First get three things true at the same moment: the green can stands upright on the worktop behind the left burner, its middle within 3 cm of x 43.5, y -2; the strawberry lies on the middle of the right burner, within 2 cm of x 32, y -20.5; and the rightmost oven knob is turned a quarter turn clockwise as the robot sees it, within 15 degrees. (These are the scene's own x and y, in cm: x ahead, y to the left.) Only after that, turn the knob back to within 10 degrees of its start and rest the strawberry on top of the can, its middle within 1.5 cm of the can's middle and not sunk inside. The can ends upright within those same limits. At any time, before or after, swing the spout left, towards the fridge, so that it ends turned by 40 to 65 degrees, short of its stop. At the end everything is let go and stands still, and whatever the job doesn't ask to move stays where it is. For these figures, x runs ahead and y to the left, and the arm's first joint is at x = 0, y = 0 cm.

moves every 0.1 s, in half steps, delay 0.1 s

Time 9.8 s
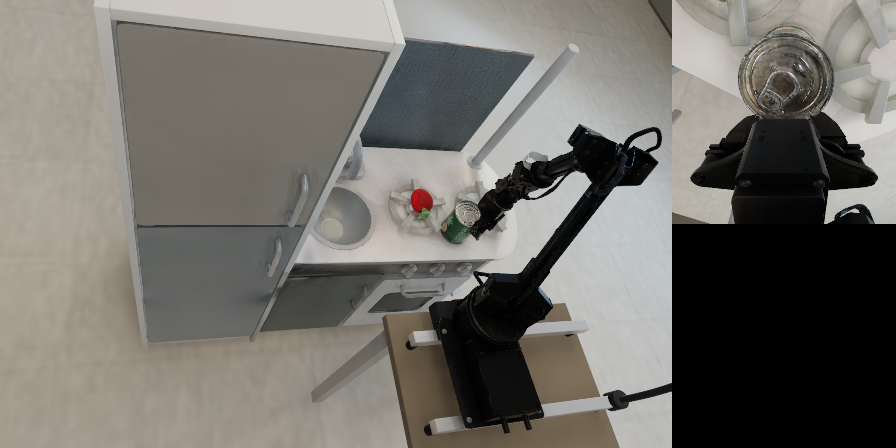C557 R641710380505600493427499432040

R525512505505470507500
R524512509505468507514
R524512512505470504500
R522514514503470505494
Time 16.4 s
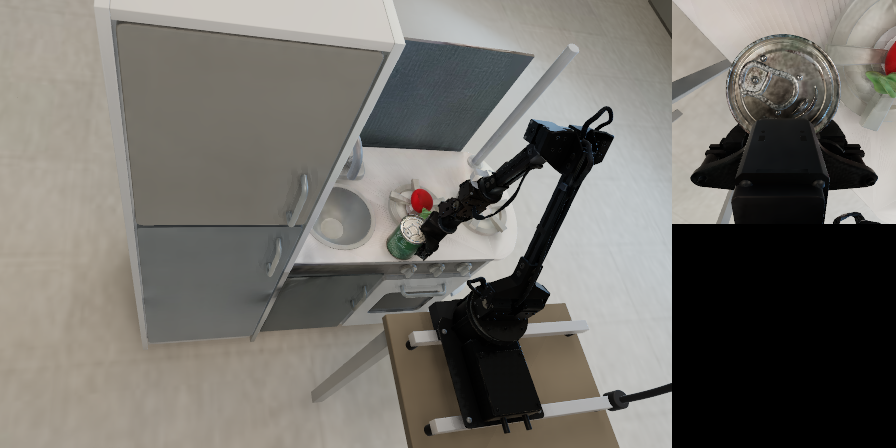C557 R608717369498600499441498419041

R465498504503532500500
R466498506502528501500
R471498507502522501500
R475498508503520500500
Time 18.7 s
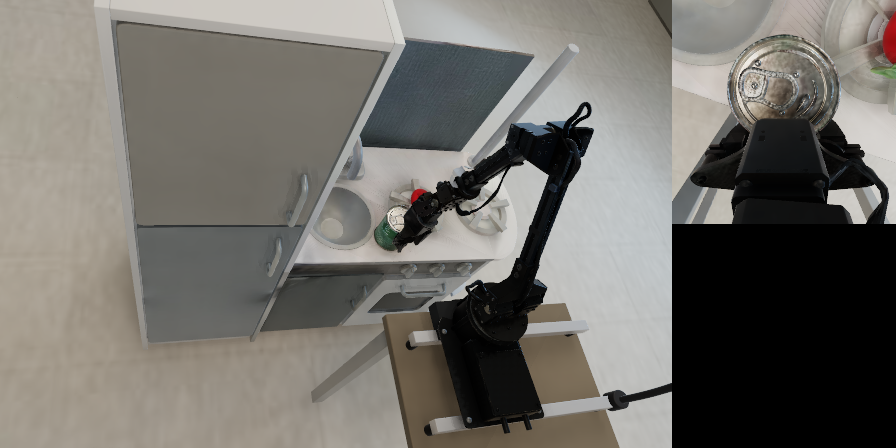C557 R599717370499600500413500450041

R493500505501506498500
R489500509501512498500
R491500508
R490500512502506501500
R488500514502510501500
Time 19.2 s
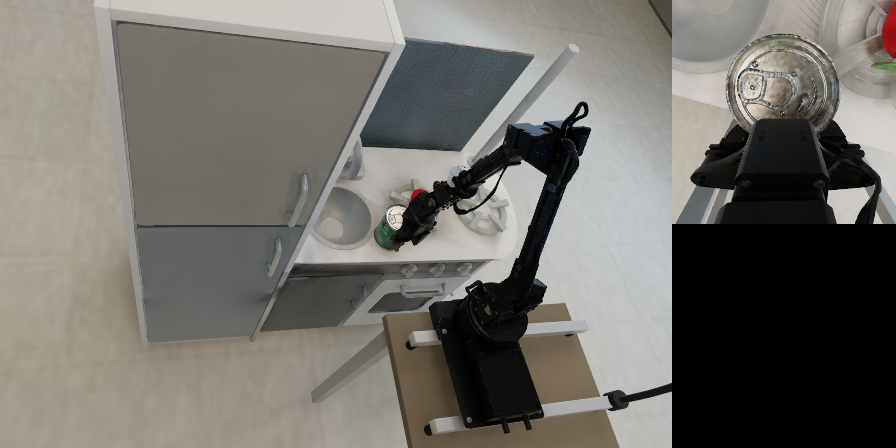C557 R598717370501600499410500457041

R488500514504508501500
R491500511
R493498512
R494498510
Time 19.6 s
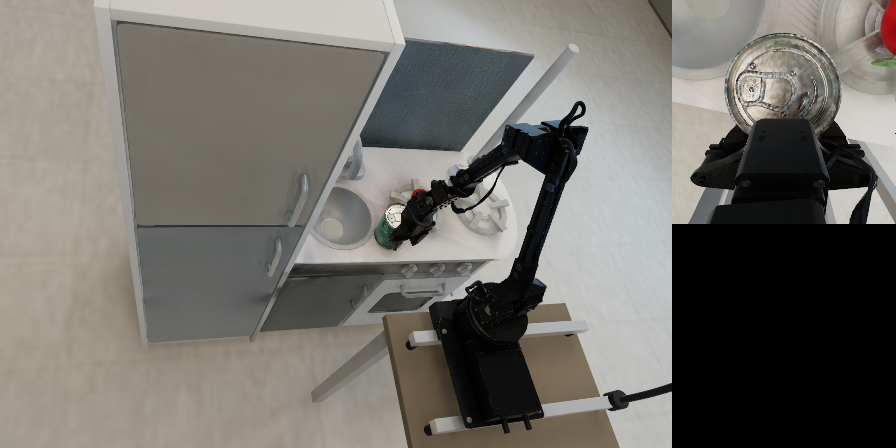C557 R597717371501600499408501462041

R494498510
R495500512
R495500512
R495498509
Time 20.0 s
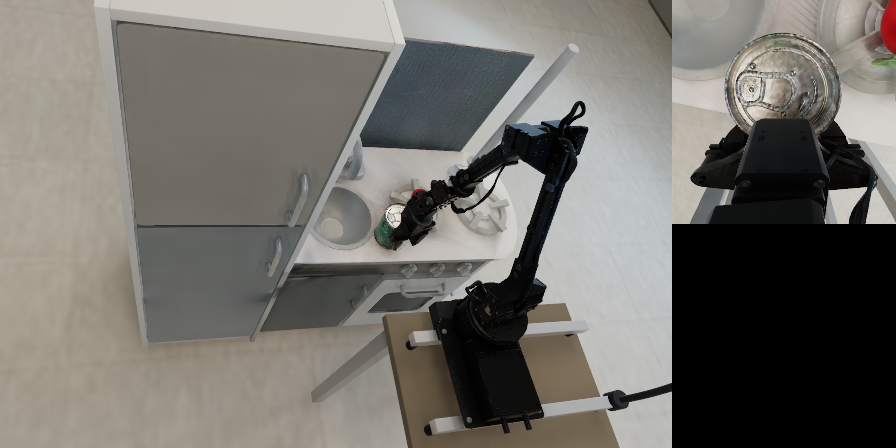C557 R597717371501600499407501462041

R495498509
R497500510
R497500510
R495498509
R495498509
R497498510
R496500507
R495500509
R498496499503502503507
R503492487503506503507
R504490480504510501500
R509490471500514500500
R505488473498522499500
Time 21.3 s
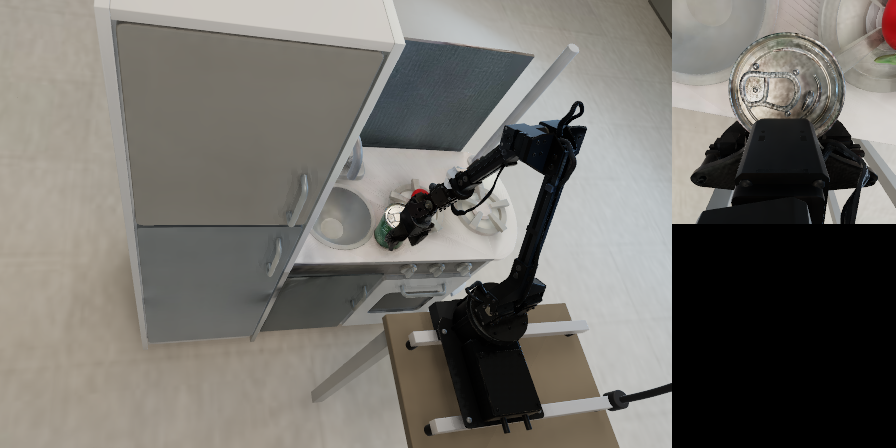C557 R595717370500600502406500467048

R503488481498534499500
R500488484498534499500
R500488484498536499500
R500488487500534497500
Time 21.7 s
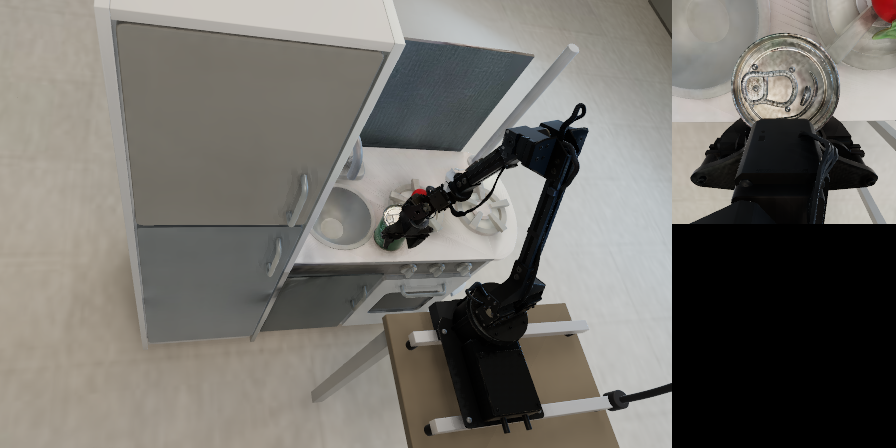C557 R592715369499600505400500495048

R502490486498534496500
R502492488498534496500
R502492491501534496500
R502494494503534497500
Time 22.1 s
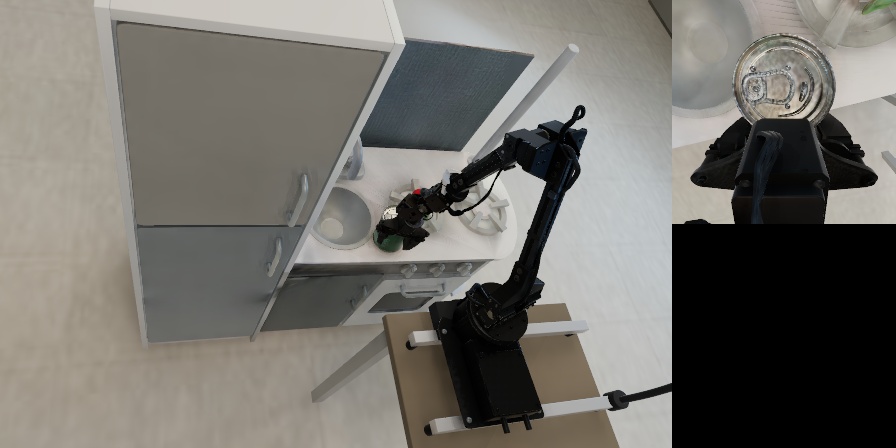C557 R589714369501600507402499518048

R503496497504534495500
R504498498502536494500
R502496501504534495500
R502498504505536494500
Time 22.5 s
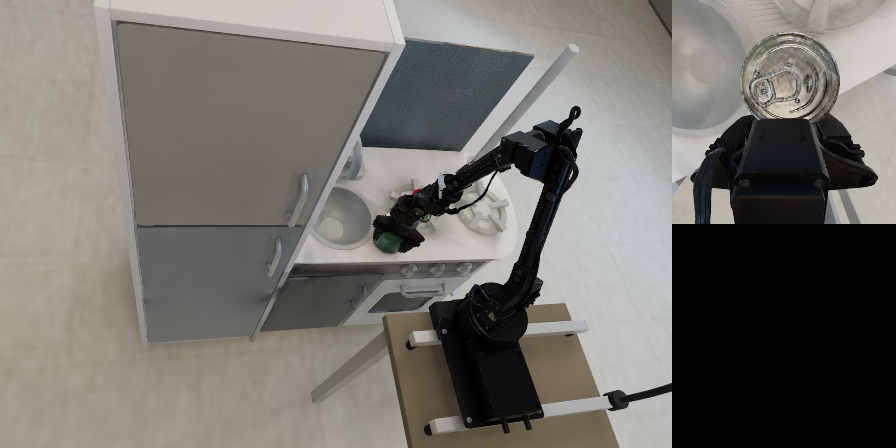C557 R587713369504599510410500543048

R503500503505534494500
R506500500501520496500
R513500497498506496500
R517500499
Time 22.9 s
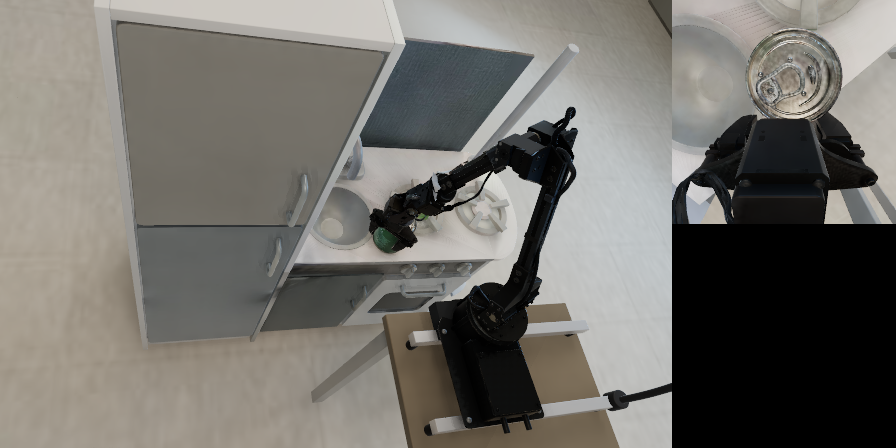C557 R585712370506599513416498554048

R520500498498504496500
R521502497497506495500
R521500497497506495500
R517500499
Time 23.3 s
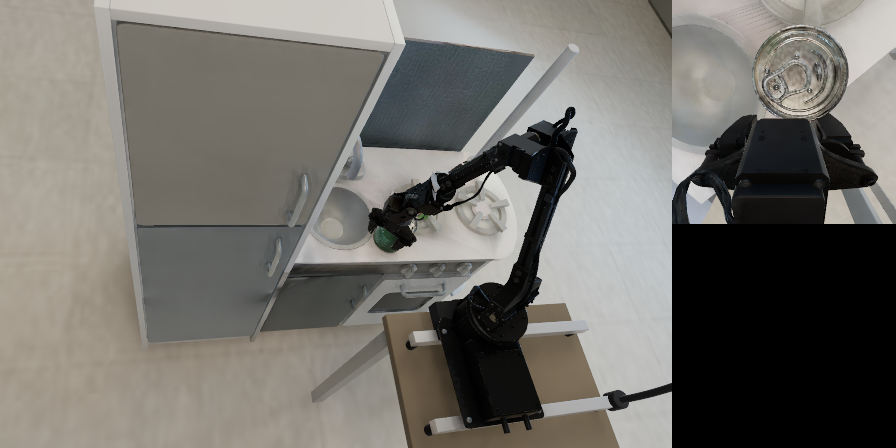C557 R585712370506599513416498554048

R513502497
R511502496
R508500496
R506500500
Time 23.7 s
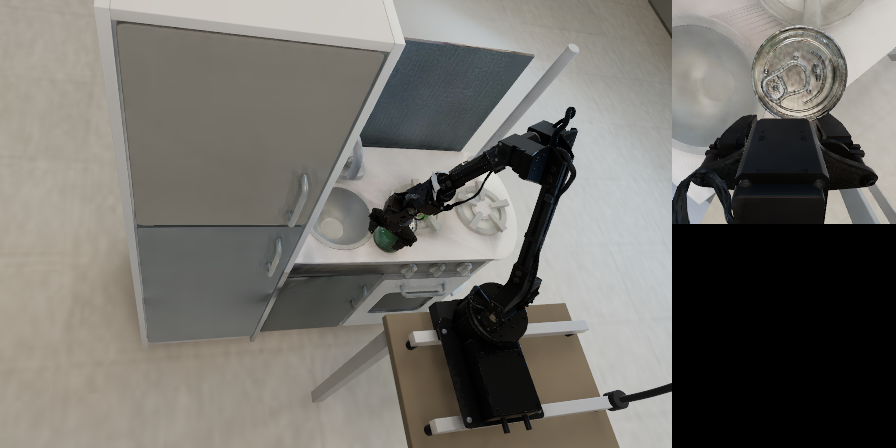C557 R585712370507599513416499554048

R503500500
R503500500
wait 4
R507502498500494500500
R515500497500486500500
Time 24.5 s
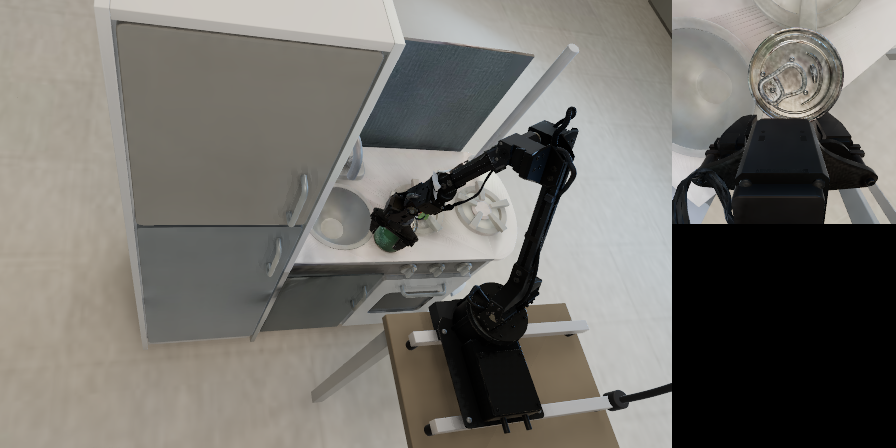C557 R586712370507599512416499555048

R521500497500484500500
R523498498500486500500
R515494504500492500500
R509490511
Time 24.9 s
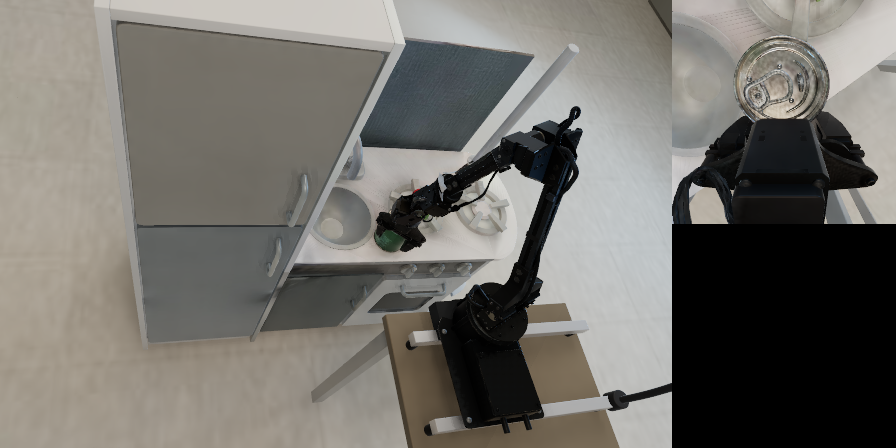C557 R590713370508599512410502544048

R507490514
R504488517
R504488517
R503488521
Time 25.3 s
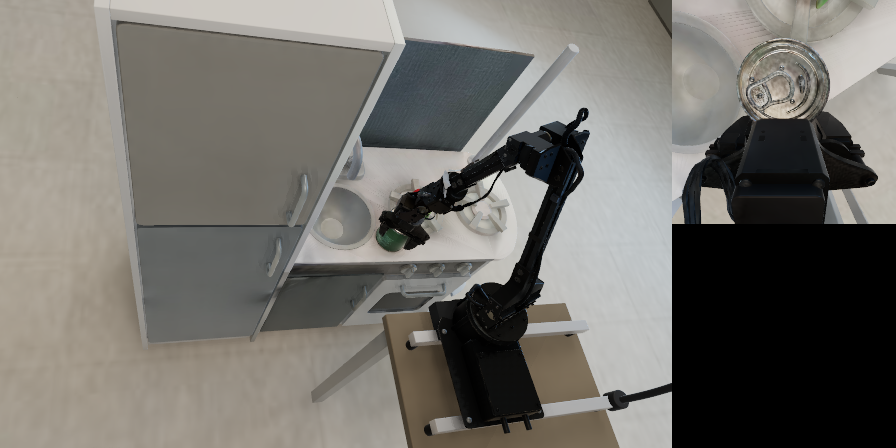C557 R591712370507599511410502543048

R503490518503504503500
R501492514503504503500
R501494514504504501500
R501494514504504501500
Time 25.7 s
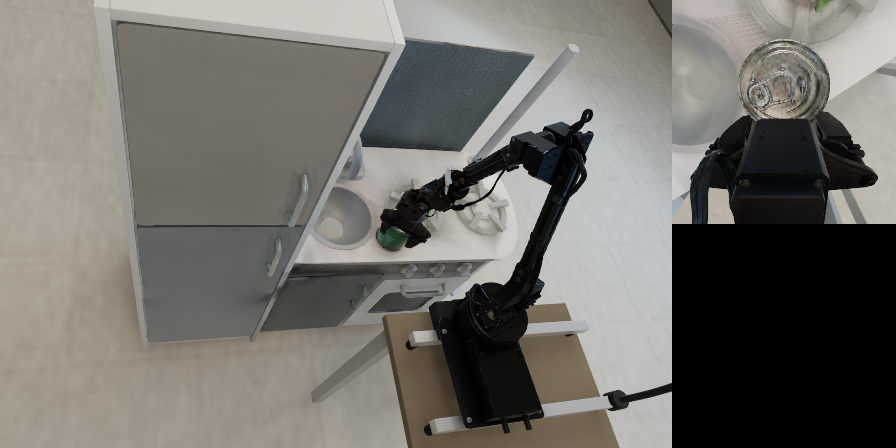C557 R591711371507599510410502544048

R503494513
R501494514
R501496511
R501498508
